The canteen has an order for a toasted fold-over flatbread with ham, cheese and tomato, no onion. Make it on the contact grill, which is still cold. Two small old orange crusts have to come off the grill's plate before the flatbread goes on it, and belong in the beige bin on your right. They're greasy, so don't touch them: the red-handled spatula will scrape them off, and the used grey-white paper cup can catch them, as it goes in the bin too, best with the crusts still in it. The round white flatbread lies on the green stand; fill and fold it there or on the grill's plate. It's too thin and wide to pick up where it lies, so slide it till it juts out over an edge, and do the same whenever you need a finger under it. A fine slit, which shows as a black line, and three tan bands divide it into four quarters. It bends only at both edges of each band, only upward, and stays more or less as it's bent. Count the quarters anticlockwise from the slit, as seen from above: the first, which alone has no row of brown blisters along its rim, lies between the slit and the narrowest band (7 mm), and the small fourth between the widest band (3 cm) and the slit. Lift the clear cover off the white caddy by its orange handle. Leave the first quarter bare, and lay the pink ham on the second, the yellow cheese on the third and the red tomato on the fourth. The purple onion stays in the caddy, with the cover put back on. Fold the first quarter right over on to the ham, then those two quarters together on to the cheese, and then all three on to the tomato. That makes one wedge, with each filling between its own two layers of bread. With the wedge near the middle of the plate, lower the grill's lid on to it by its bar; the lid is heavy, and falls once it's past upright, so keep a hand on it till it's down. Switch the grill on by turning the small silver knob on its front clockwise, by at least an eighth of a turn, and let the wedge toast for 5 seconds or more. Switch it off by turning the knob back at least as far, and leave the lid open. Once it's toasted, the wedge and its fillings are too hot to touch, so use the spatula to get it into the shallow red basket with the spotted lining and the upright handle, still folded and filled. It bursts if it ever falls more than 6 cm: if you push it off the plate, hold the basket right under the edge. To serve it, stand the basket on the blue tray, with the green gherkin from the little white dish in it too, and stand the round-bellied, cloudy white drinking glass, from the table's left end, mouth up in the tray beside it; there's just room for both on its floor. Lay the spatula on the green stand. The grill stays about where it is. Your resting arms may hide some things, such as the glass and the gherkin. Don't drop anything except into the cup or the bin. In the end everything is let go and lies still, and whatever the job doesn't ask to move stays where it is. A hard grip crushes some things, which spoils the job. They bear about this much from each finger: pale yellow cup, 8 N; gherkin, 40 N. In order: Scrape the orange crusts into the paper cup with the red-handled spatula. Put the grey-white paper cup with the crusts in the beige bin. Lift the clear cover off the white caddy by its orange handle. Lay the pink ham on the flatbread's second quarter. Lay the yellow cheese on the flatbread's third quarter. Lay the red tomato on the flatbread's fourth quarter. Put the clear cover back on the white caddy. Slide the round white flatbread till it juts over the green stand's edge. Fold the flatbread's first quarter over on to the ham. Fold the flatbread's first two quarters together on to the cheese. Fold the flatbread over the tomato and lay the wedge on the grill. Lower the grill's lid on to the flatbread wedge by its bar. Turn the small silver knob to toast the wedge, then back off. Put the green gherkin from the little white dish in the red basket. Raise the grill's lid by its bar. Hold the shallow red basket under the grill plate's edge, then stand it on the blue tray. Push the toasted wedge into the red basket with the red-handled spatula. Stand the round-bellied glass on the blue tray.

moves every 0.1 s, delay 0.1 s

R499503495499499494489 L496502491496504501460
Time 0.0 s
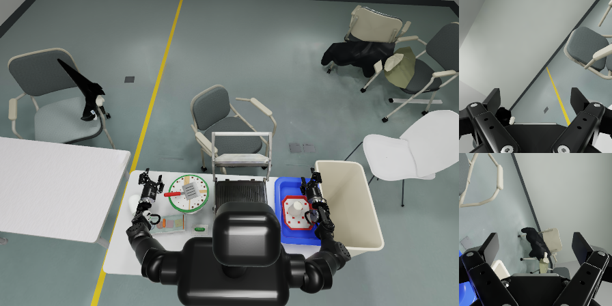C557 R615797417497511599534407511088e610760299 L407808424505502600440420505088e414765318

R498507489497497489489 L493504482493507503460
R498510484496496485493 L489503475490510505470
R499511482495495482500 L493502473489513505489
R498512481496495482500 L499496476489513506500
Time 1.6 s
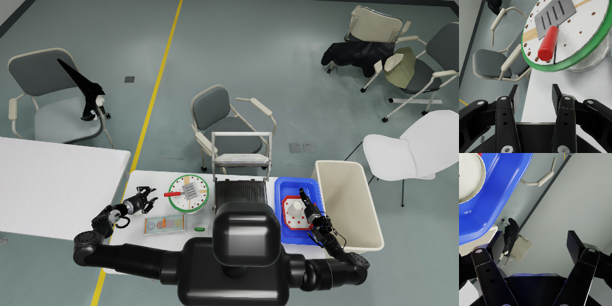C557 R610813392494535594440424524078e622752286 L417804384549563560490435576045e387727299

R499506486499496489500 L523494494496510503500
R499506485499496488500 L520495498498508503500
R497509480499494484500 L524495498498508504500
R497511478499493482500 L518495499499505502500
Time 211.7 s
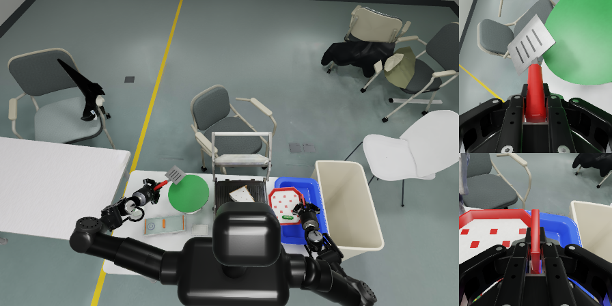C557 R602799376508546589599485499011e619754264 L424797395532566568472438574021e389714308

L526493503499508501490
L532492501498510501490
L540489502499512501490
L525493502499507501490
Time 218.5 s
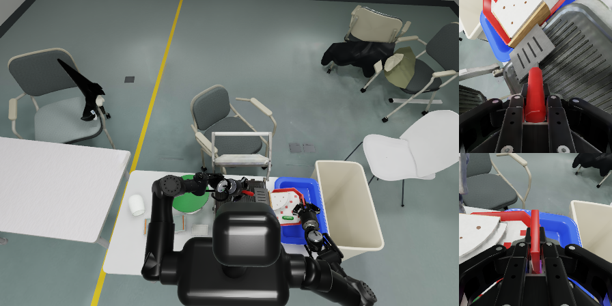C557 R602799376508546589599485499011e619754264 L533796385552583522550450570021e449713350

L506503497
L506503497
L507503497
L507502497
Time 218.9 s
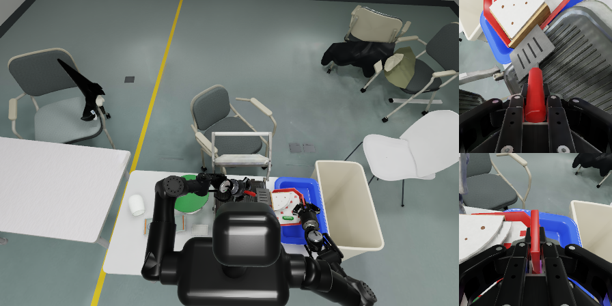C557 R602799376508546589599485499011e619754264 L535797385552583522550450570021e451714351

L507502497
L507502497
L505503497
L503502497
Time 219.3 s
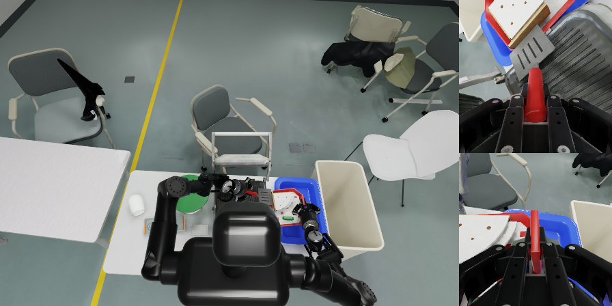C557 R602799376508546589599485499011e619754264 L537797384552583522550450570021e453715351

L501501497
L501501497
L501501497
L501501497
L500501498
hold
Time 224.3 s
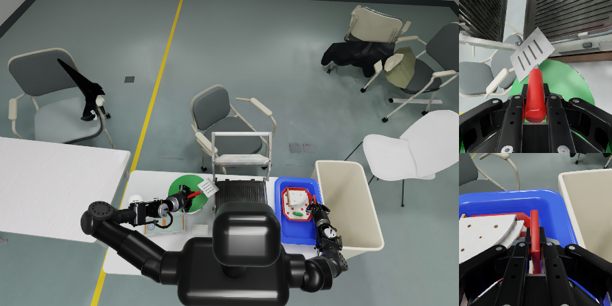C557 R630836391505542590599507492011e606765294 L460795381540571558488441580021e395711319

R499506502 L475503500501494499490
R499501501 L478509503501496499490
L475515506501497499490
L471518506500497501490
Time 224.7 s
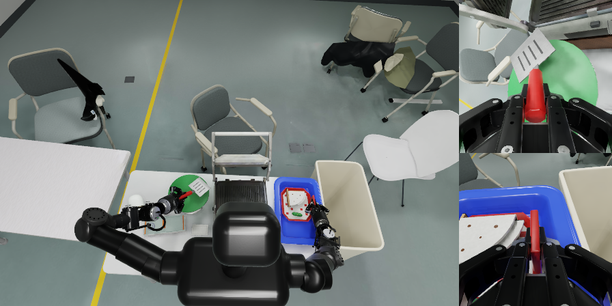C557 R629837391504542591599507492011e604765298 L450799382537570561482441579021e392712314

R502501499 L480512504
R502501499 L487512502e498508499
L491513502e499509501
L491515499
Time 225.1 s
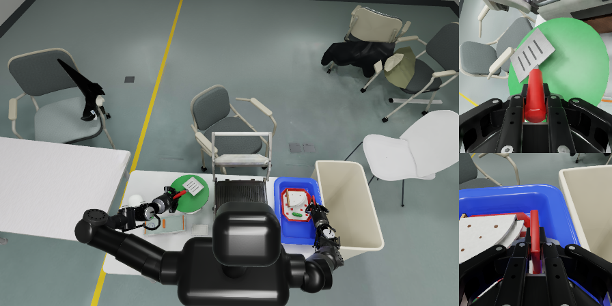C557 R630838391505542590599507492011e604766298 L444804384536570562481441578021e392714314

L494512500
L496507500
L498505500
L499506500
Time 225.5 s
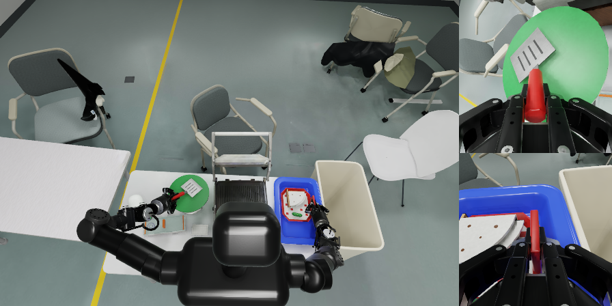C557 R630838391505542591599507492011e604765298 L442807385536570562481441578021e392716315

L499507499
L500507498
L500508498
L500508498
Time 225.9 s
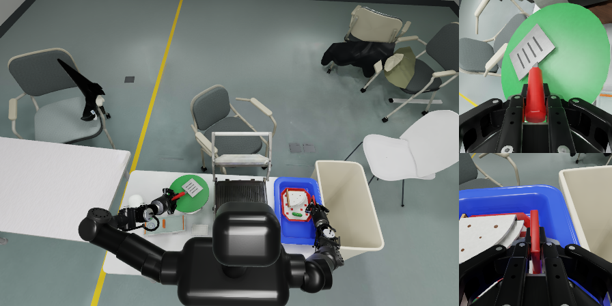C557 R630838391505542591599507492011e604765298 L442809385536570562481441578021e392717316

L499506498
R500500500500500500519 L500503498500499500525
R500500500500500500519 L500502499500499500525
R500501500500500500515 L500501499500500500520
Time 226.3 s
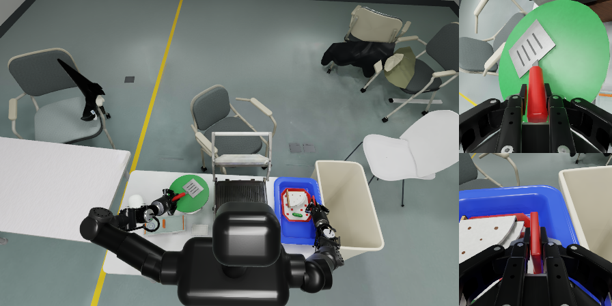C557 R630837391505542591599507492026e604765298 L442811385535570562480441578042e393717317

hold
R499502499
R499501499
R499502498
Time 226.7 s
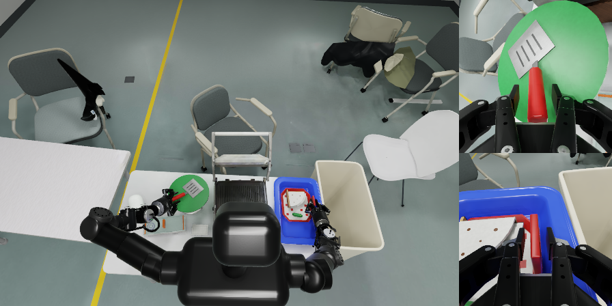C557 R630837392504542591599507492029e604765298 L442811385536570562480441578045e393718317

R501502498
hold
hold
hold
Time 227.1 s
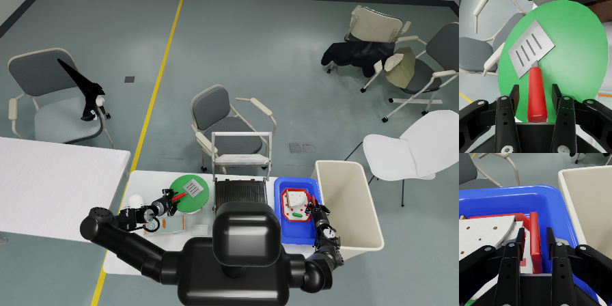C557 R630838391505542591599507491029e605765295 L442811385536570562480441578045e392717315

hold
R500490492 L495486490
R499486488 L495486490
R503478476 L492478488
R492475478501494498540 L485484485499505505540
R482475481502487496540 L474492486499509510540
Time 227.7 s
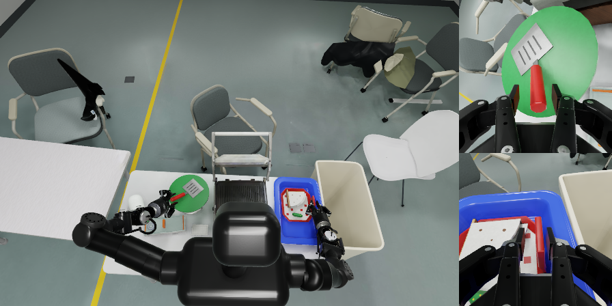C557 R627829385502541591600507495043e611764283 L438804379536571560485441579058e390713309

R488487490501491497540 L482498493499506507530
R485493497501489497525 L483508499499506507510
R475494501503484496514 L480518498498511511500
R473491503504482495500 L476522498497513514500
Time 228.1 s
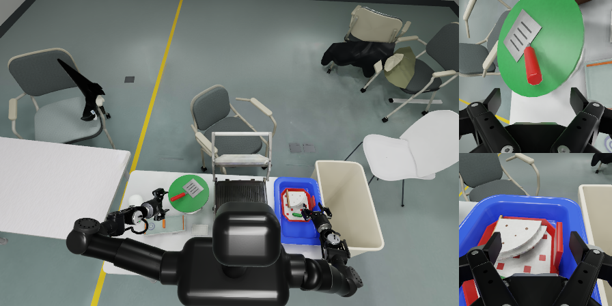C557 R618824383486538591599502515086e614761279 L429807377532577556503440580087e389711306

R472491503503482495500 L478521498497513513500
R472489504504482494500 L478520499497512513500
R471489504504482494500 L478520498496512514500
R470489503504483494500 L478518498496513514500
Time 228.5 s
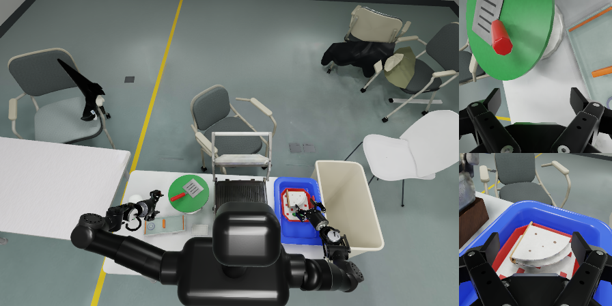C557 R605821384464536586591493541086e616759282 L418815377525584547530447579087e391712311

R469488503504483494500 L478517499497513513500
R467487502504482494500 L477516499497512513500
R467485502504483493500e508487515 L477516498496512513500
R481490502503490496500e508488511 L487510499497508508500
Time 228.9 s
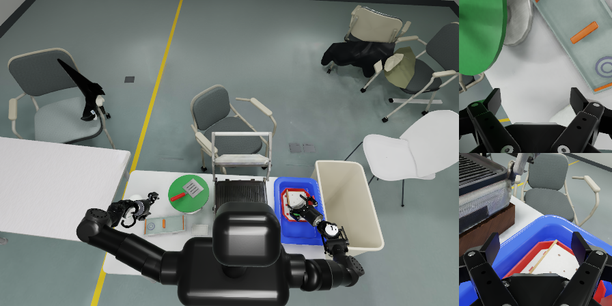C557 R591817385447536576577483562086e617757287 L408822377516590541553457573087e392714315

R482490502503490495500 L488509499497507508500
R473490500503486493500 L481512497496510511500
R479489502503490496500 L486509498497508508500
R480490501503490497500 L487509498497508507500
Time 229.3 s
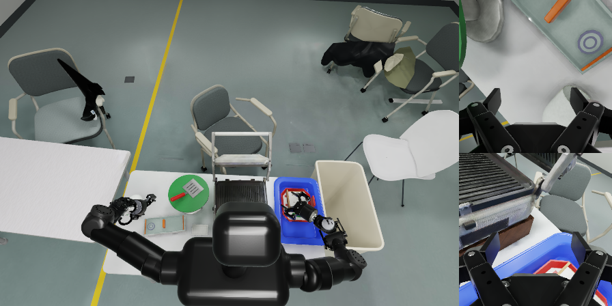C557 R582813386438537569566476571086e619753291 L402825376510593536566467568087e394715319

R472490498503486495500e504488515 L482512497497510510500
R476489500503489496500e505487515 L486509499498507508500
R479487501504490495500 L488508499497507507500
R472487499504487495500 L482510499497510510500
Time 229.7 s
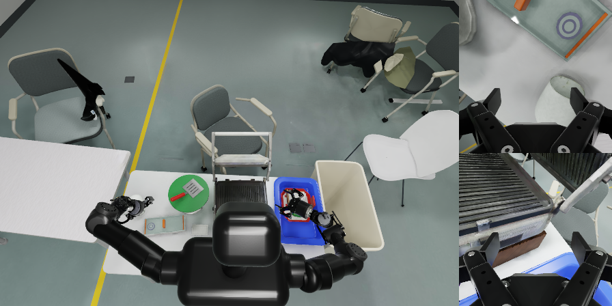C557 R572810385430540559551469581086e620750296 L395829375502595532577478560087e396717322

R477489500503489497500 L486509500498508508500e502508504
R476489499504489497500 L488508500497508507500
R470488496505486496500e499488519 L481511495495509510500
R473488497504488498500e500486519 L485508498497507509500
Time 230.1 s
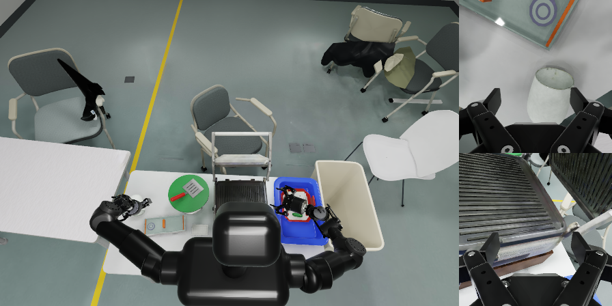C557 R560806383422541547533463587086e620748301 L387833375493596529586491550087e397720324

R478486499504489497500 L490506500498506506500
R473485497505488496500 L488506499497506506500
R475487497504489497500 L491505499498505505500
R474487495504489497500e497487517 L498503500499503502500
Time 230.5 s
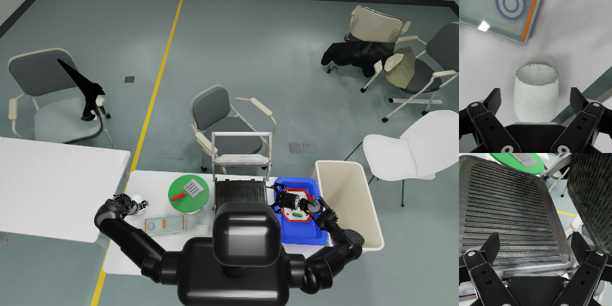C557 R550800383417542536517457589086e619744308 L383835375487595527590500543087e399721326

R471485493505488496500e497483519
R475483495505489496500
R477484495504490495500
R473482492504488494500
